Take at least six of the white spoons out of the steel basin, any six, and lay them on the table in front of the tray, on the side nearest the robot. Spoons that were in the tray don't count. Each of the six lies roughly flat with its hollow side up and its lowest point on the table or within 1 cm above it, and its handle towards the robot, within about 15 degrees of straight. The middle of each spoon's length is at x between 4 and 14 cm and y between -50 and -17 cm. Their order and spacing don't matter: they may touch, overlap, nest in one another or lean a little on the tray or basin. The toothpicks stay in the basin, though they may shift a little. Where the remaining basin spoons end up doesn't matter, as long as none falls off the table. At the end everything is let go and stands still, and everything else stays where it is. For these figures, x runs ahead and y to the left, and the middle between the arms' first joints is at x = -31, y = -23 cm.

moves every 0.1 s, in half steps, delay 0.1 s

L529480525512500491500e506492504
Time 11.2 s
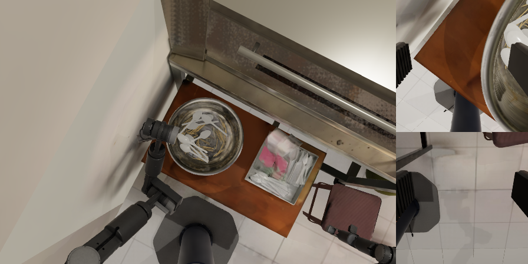C585 R646855178498600496588500453074e644821119 L461840277496600498597504525074e461815228

R498496505 L600430577536498471500e519472514
R499496507 L647380598549498455500e527460519
R500498504 L623388569538500461500e524464516
R498498505 L556446527517502483500e511484506
R498498505 L513488506
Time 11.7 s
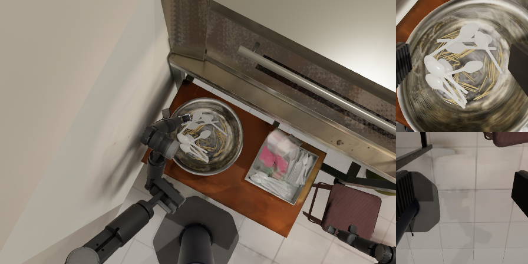C585 R646855178498600496588500453074e644821119 L485820294521594526593472524074e464810231

L503498501
L503498503
L503498503
hold
L503502501499498498500e500500500
L504508499497494499500e497504499
L504518494494488500500e493508499
L505528491489484500500e489512500
